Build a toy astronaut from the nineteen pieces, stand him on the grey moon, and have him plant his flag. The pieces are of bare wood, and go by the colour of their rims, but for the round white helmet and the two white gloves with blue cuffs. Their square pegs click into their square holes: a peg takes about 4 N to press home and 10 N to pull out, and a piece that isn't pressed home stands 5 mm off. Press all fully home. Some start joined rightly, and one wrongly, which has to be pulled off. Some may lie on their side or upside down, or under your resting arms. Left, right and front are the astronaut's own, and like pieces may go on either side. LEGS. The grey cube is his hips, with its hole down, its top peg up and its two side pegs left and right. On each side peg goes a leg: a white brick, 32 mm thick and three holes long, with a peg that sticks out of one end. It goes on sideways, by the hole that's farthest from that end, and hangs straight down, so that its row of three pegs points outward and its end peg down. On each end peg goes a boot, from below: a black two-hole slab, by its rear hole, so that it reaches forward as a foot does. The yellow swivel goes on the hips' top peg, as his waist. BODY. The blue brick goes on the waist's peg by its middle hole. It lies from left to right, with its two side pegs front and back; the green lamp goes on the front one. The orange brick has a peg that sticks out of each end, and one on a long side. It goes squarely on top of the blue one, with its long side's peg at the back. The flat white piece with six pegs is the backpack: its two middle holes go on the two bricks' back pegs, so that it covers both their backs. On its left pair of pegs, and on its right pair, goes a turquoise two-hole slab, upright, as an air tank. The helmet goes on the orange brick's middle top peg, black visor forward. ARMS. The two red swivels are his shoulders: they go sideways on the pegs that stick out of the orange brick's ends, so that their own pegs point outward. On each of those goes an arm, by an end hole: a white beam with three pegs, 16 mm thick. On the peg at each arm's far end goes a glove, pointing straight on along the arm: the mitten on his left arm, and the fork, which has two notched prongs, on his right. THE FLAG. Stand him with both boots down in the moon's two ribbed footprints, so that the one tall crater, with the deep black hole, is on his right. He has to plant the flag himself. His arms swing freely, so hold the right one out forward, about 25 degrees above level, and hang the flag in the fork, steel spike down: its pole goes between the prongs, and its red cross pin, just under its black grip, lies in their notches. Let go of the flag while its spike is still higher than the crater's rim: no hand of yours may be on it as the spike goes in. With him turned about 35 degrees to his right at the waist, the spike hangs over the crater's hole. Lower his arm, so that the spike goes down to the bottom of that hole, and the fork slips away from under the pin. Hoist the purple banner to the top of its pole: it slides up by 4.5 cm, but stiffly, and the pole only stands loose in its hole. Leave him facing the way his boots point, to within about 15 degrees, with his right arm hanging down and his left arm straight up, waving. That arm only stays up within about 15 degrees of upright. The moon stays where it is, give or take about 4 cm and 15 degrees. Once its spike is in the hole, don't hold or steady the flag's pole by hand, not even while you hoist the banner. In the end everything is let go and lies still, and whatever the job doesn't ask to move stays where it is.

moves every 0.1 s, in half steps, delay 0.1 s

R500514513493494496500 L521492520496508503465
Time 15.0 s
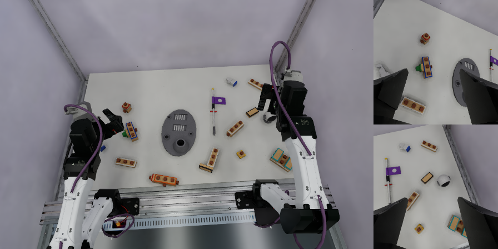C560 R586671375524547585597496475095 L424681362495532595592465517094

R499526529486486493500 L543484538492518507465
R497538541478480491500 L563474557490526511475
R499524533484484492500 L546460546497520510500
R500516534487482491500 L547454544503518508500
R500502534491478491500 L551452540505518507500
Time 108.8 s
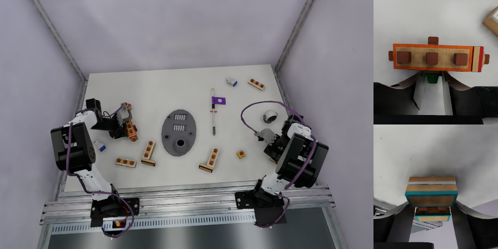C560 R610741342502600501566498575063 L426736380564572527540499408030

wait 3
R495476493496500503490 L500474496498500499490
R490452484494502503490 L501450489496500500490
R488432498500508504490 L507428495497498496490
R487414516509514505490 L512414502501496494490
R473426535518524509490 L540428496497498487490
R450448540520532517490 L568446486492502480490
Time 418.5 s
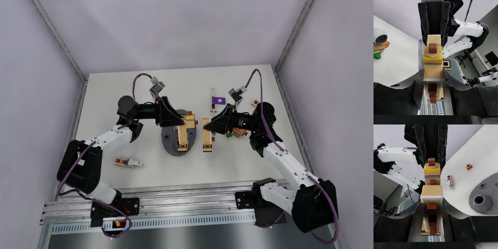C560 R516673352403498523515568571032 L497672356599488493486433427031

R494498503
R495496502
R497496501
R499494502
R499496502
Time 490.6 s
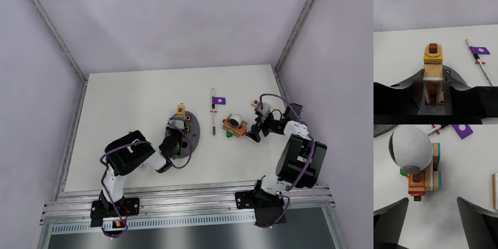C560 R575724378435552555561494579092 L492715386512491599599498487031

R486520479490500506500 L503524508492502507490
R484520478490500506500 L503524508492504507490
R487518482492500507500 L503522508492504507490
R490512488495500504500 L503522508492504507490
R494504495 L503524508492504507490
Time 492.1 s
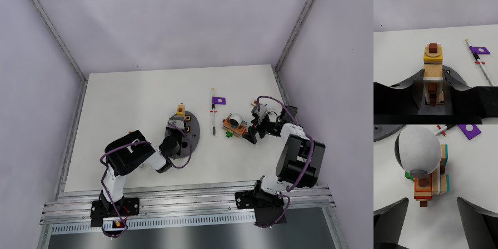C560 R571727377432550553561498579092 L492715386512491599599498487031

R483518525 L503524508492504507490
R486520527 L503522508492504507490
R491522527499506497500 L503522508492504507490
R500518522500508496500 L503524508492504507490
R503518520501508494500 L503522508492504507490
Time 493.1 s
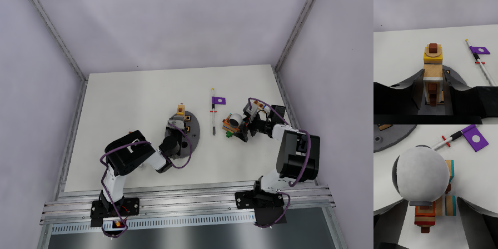C560 R562730382429547552559499581092 L492715386512491599599498487031

R506520510497506492500 L503522508492502507490
R509516509499506493500 L503524508492504507490
R512514508499508493500 L503524508492504507490
R514512507499508493500 L503522508492504507490
R514512507497508492500 L503522508492504507490
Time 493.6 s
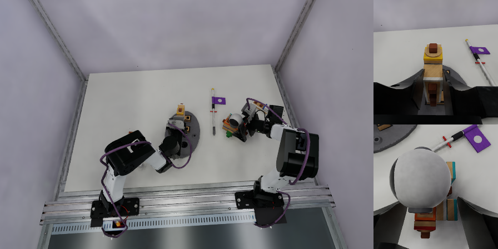C560 R561731382429547552559499581092 L492715386512491599599498487031

R514512507497506492500 L503522508492504507490
R512510506499506493500 L503522508492504507490
R509506505 L503524508492504507490
R506502505 L503524508492504507490
R504500502 L503524508492504507490
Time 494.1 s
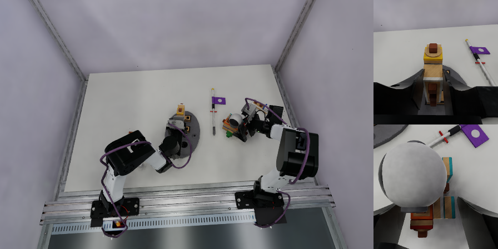C560 R563733383432550554561498579092 L492715386512491599599498487031

L503522508492504507490
L503522508492504507490
L503522508492504507490
R498498499499498502460 L503524508492504507490
R498498499499498502460 L503522508492504507490
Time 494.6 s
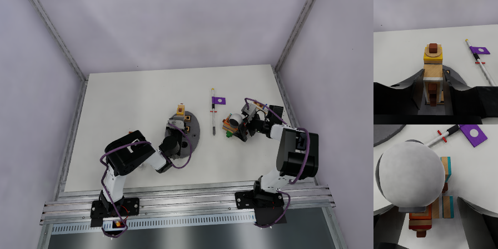C560 R563733383433550554562497579087 L492715386512491599599498487031

R498498499499498502460 L503522508492504507490
R500498500500500500460 L503522508492504507490
R500498500500500500460 L503522508492504507490
R500498500500500500460 L503522508492504507490
L503522508492504507490
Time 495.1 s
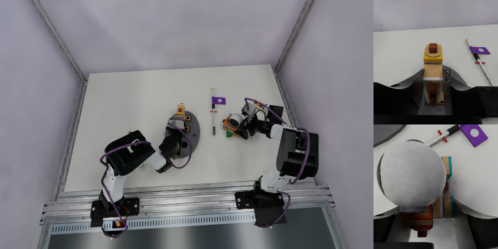C560 R563733383432550554561498579063 L492715386512491599599498487031

L503522508492504507490
L503522508492504507490
L503522508492504507490
L503524508492504507490
L503522508492504507490
L503522508492504507490
L503522508492502507490
L503522508492504507490
L503522508492504507490
L503522508492504507490
L503524508492502507490
L503522508492504507490
R497480492495500502490 L503522508492504507490
R496460487492500503490 L503522508492504507490
R496438487492500503490 L503524508492504507490
R497418496 L503524508492504507490
R469398529504490500490 L503522508492504507490
R443388554509480500490 L503522508492504507490
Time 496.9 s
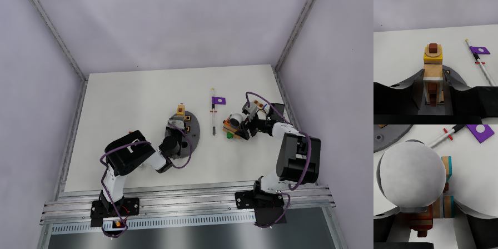C560 R562728380432554550562505578063 L492715386512491599599498487031

R412384561509470500490 L503524508492502507490
R397390555504468502490 L503522508492502507490
R397406539499470502490 L503522508492504507490
R396412527497474501490 L503524508492504507490
R393412519497474501490 L503522508492504507490
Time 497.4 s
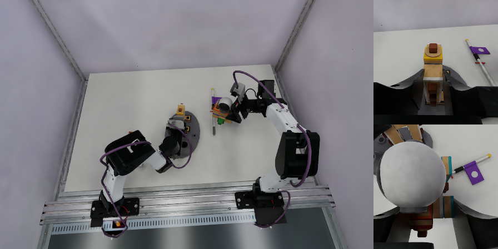C560 R546708390425554538546501589063 L492715386512491599599498487031

R389406515499474502490 L503522508492502507490
R389408510501474503490 L503522508492504507490
R388412503501474503490 L503522508492504507490
R397424499504478502490 L503522508492504507490
R405436500504480502490 L503522508492504507490
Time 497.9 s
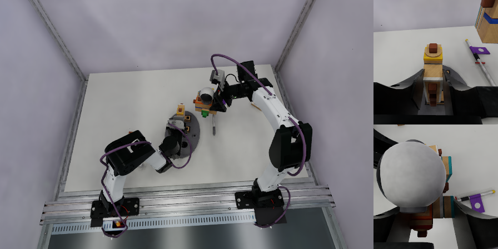C560 R525693391419555523528501596063 L492715386512491599599498487031

R424448503505486503490 L503524508492504507490
R423462514506486505490 L503522508492504507490
R417470522508486506490 L503524508492504507490
R429474524508490506490 L503524508492504507490
R433482529508490506490 L503522508492504507490
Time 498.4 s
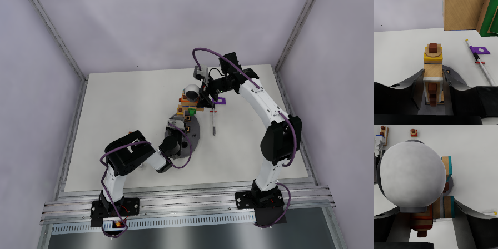C560 R510688391418556513517502599063 L492715386512491599599498487031

R444486530510492507490 L503522508492504507490
R457480532512496506490 L503522508492504507490
R456486529514496507490 L503522508492504507490
R456484529515496510490 L503524508492502507490
R457478532517496511490 L503522508492504507490
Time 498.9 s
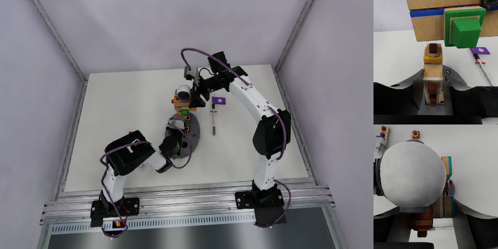C560 R503691393418557508512504599063 L492715386512491599599498487031

R464480531519496512490 L503522508492504507490
R472480528517498511490 L503522508492502507490
R477480522517498511490 L503522508492504507490
R481486519515498510490 L503524508492504507490
R481494515512498508490 L503522508492504507490
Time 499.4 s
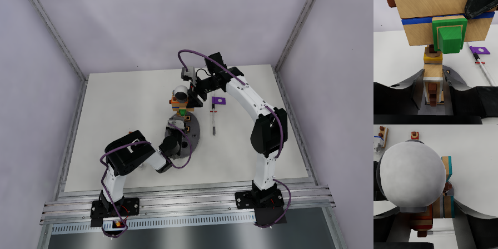C560 R501693395418557508511503599063 L492715386512491599599498487031

R482500513509498509490 L503522508492504507490
R483500511509498509490 L503522508492504507490
R482496513511498510490 L503522508492504507490
R482490513512498508490 L503524508492502507490
R482484513512498508490 L503522508492504507490
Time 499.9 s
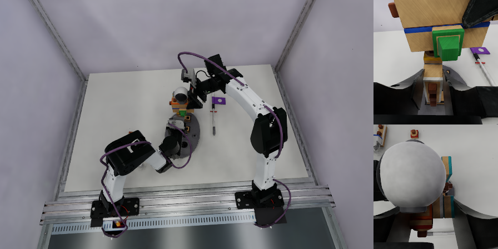C560 R501695394418557507511503599063 L492715386512491599599498487031

R482482513512498508490 L503522508492504507490
R484480514511498510490 L503522508492504507490
R482482513511498510490 L503522508492502507490
R484482514511498510490 L503522508492502507490
R486484511510498507490 L503522508492504507490
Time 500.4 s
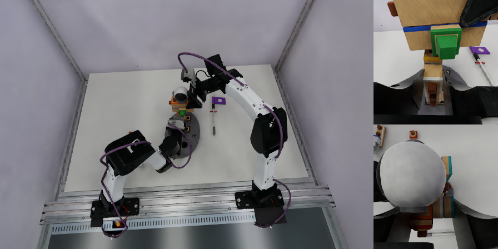C560 R500695395418556509512502599063 L492715386512491599599498487031

R489488503506498505490 L503522508492504507490
R494492499 L503522508492504507490
R497496496 L503524508492504507490
R500496496 L503524508492502507490
R500494496 L503522508492504507490
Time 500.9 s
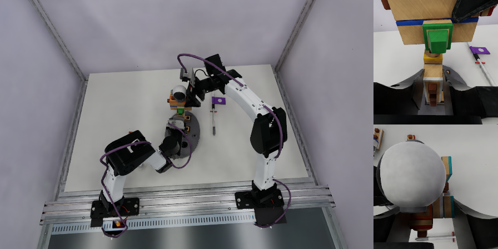C560 R498694397417554510511498599063 L492715386512491599599498487031

R500494496 L503522508492504507490
R501492498 L503522508492504507490
R501494498 L503522508492504507490
R501494498 L503524508492504507490
R503494499 L503522508492504507490
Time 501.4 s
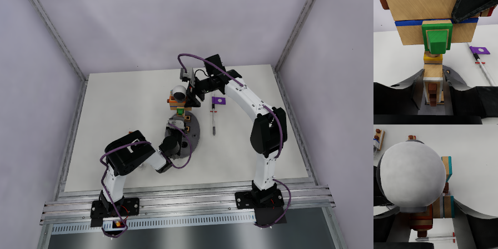C560 R498694396416554510511499599063 L492715386512491599599498487031

R503494499 L503522508492504507490
R503496499 L503522508492504507490
R499500502498500504490 L503522508492504507490
R495504504495500509490 L503522508492504507490
R495508504494498511490 L503522508492504507490
R496512507496500507490 L503524508492504507490
R498516508 L503522508492504507490
R498516508 L503524508492504507490
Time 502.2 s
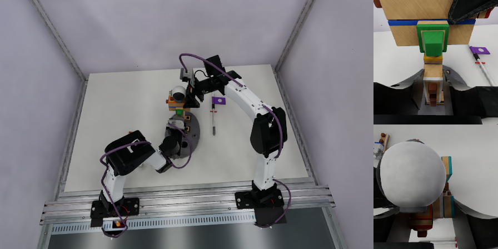C560 R497694396414551507509501600063 L492715386512491599599498487031

R501516507 L503522508492504507490
R503514508 L503522508492504507490
R503510508 L503522508492504507490
R503510508 L503522508492504507490
R503510508 L503524508492504507490
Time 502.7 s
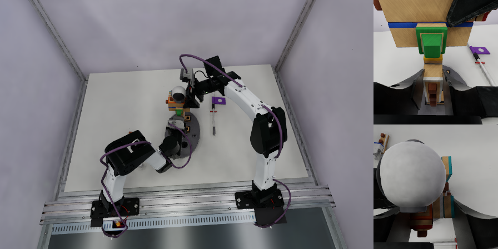C560 R497695396414550507509501600063 L492715386512491599599498487031

R502510505 L503524508492502507490
R502510505 L503522508492504507490
R503510504 L503522508492504507490
R503508504 L503522508492504507490
R503508504 L503522508492504507490
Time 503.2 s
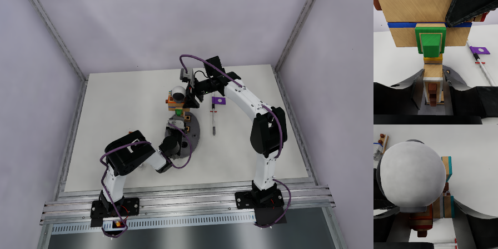C560 R497695396414550508509501600063 L492715386512491599599498487031

R501508503 L503522508492504507490
R501506503 L503522508492504507490
R499506502 L503524508492504507490
R499506502 L503522508492504507490
L503522508492504507490
L503522508492504507490
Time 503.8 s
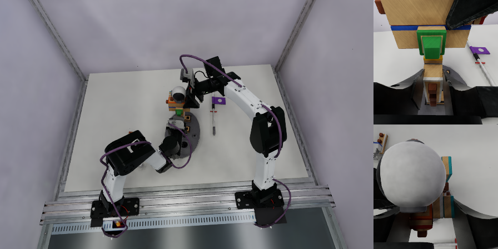C560 R497696396414550508510502600063 L492715386512491599599498487031

L503524508492504507490
L503522508492504507490
L503522508492504507490
L503522508492504507490
L503522508492504507490
L503522508492504507490
L503522508492504507490
L503522508492504507490
R504502502 L503524508492504507490
R504506505 L503522508492504507490
R504508505 L503524508492504507490
R505510503 L503522508492502507490
R502514501 L503522508492504507490
R500518500 L503522508492504507490
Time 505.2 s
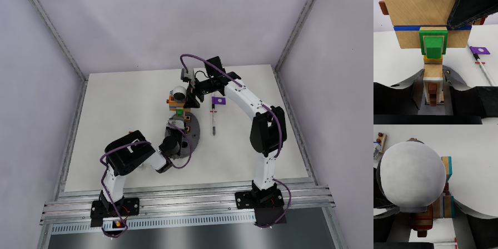C560 R497697397414550508510502599063 L492715386512491599599498487031

R500520500 L503522508492504507490
R500520500 L503522508492504507490
R501518498 L503522508492502507490
R501516498 L503522508492502507490
R501516498 L503522508492502507490
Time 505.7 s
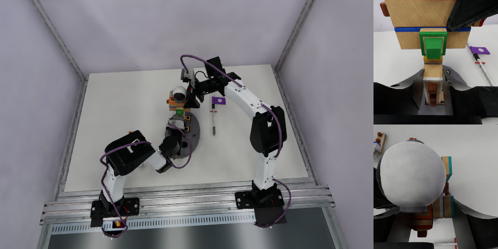C560 R497697397414550508510502599063 L492715386512491599599498487031

R501514498 L503522508492504507490
R501512498 L503522508492504507490
R501512498 L503522508492504507490
R501512498 L503522508492504507490
R501512498 L503522508492504507490
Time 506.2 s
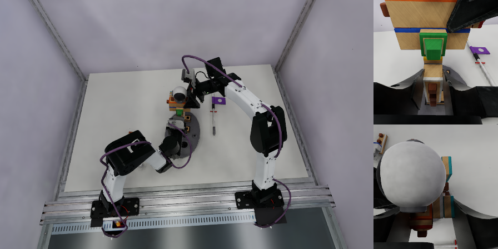C560 R497697397413548507509502600063 L492715386512491599599498487031

R504512502 L503522508492504507490
R505512503498502495490 L503522508492504507490
R505512503498502495490 L503522508492504507490
R505512503498502495490 L503522508492504507490
R505510503 L503522508492504507490
R504510502 L503522508492504507490
R502510496498498495490 L503524508492504507490
R500508491497494492490 L503524508492504507490
R499508488497502494490 L503522508492504507490
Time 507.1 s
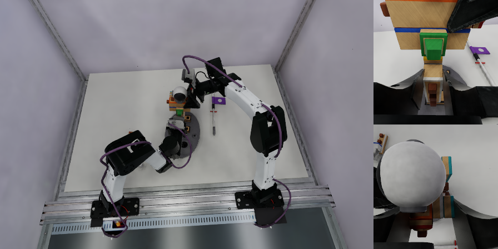C560 R497697397413548507509501600063 L492715386512491599599498487031

R498508486494510495490 L503522508492502507490
R500510487492504494490 L503522508492504507490
R501510485492494494490 L503522508492504507490
R499508484491500495490 L503522508492504507490
R497510480491508495490 L503522508492504507490
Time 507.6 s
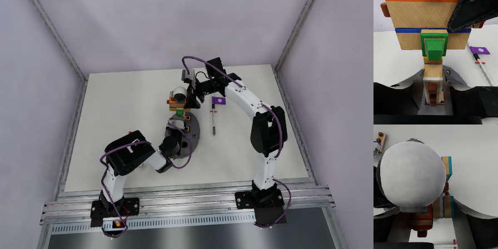C560 R497697397413549507508500600063 L492715386512491599599498487031

R498510481491504495490 L503522508492502507490
R502510483491498495490 L503524508492504507490
R499510488492498494490 L503522508492504507490
R499508493494502495490 L503522508492504507490
R497508496494502495490 L503522508492502507490
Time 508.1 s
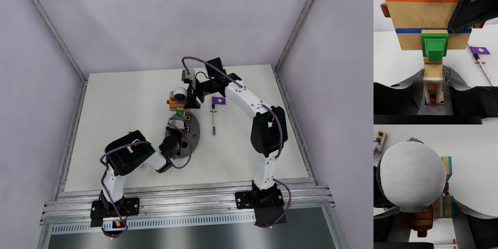C560 R498697397413549508509500600063 L492715386512491599599498487031

R496508498496504495490 L503522508492504507490
R496508498496504495490 L503522508492502507490
R496506498496504495490 L503524508492502507490
R497506496496502495490 L503522508492502507490
R497506496496502495490 L503522508492504507490
R497506496495502497490 L503522508492504507490
R497506496495502497490 L503522508492504507490
R497506496 L503524508492502507490
R499506497 L503522508492502507490
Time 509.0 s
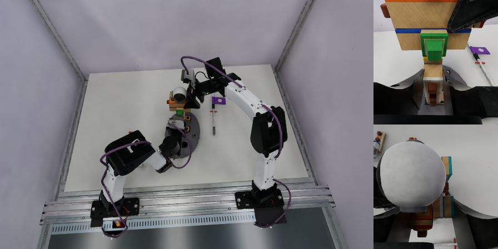C560 R497697397414550508510500600063 L492715386512491599599498487031

R499506497 L503522508492504507490
R499506497 L503522508492504507490
R499506497 L503522508492502507490
R499506497 L503522508492504507490
R499506497 L503522508492504507490
R497506494499494497490 L503522508492504507490
R495508488498488495490 L503522508492502507490
R491506486498496495490 L503524508492502507490
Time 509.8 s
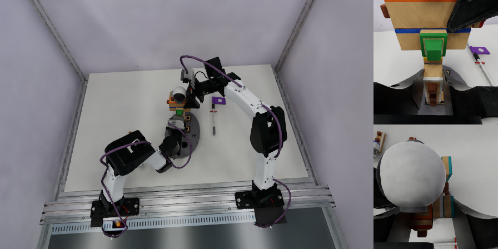C560 R497697397414551508510501599063 L492715386512491599599498487031

R492506485499506497490 L503522508492504507490
R496508482498500499490 L503522508492504507490
R495508479498490499490 L503522508492504507490
R493508478496494498490 L503522506492504507490
R489506478497502501490 L503524508492504507490
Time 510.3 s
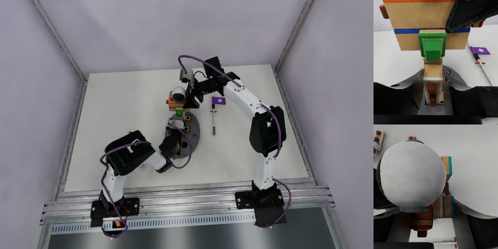C560 R497697397415552508510501599063 L492715386512491599599498488031

R493508478496498500490 L503522508492504507490
R496510478496492500490 L503522508492504507490
R498508483496492498490 L503522506491504509490
R499508488498496499490 L503524506491504509490
R499508493498498499490 L503522506491504509490
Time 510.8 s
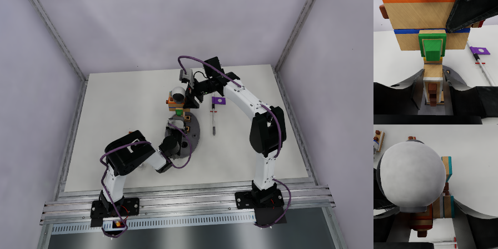C560 R497697397415552509511500599063 L492715386512491599599498488031

R502506496501498498490 L503524506491504509490
R503508495 L503524506491504509490
R501508494 L503522506491504509490
R501508494 L503522506491504509490
R501508494 L503522506491504509490
R501508494 L503524506491504509490
R503508495 L503524506491504509490
R501508494 L503522506491504509490
R503508495 L503522506491504509490
R503508495 L503522506491504509490
R502508496 L503524506491504509490
R503508495 L503522506491504509490
R503508495 L503524506491504509490
R503508495 L503522506491504509490
R502510492496494500490 L503522506491504509490
R501510489490490502490 L503524506491504509490
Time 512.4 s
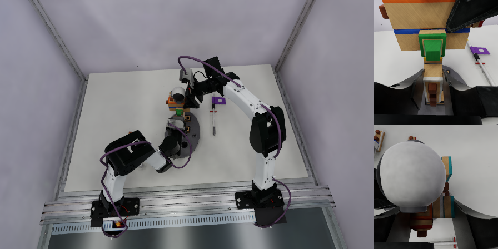C560 R497697397415552509510500600063 L492715386512491599599498488031

R498510486490498502490 L505524507491504509490
R497510480487506503490 L503522506491504509490
R501512480486500502490 L503522506493504510490
R507514479484492501490 L505524507493504510490
R499512475484496501490 L505522507493504510490
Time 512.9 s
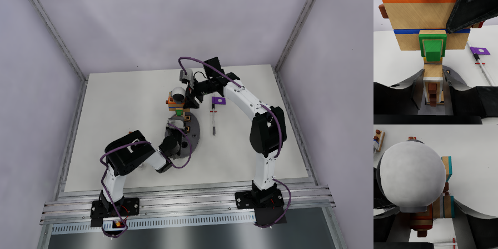C560 R497697397415551509509499600063 L492715386512491599599498488031

R494510472483504502490 L505522507493504510490
R500512473483500502490 L505522507493504510490
R505514473482496500490 L505522507493504510490
R503512481485496499490 L505522507493504510490
R502510488488498501490 L505522507493504510490
